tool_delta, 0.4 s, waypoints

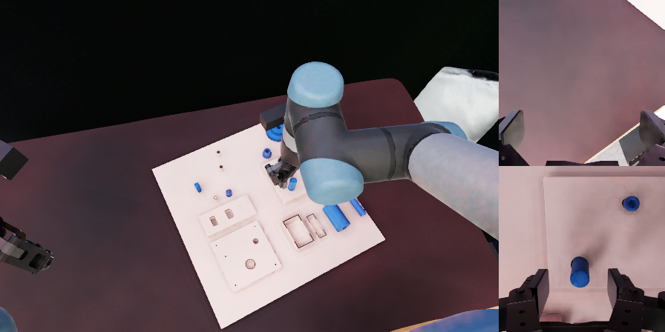R 95 685 345, 0 100 0, 89 0 46, 45. L -284 440 130, 2 100 4, 89 0 -46, 85. Camera 759, 0 88 48, 100 0 0

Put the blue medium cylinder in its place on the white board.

R499501519500500500487 L500500500
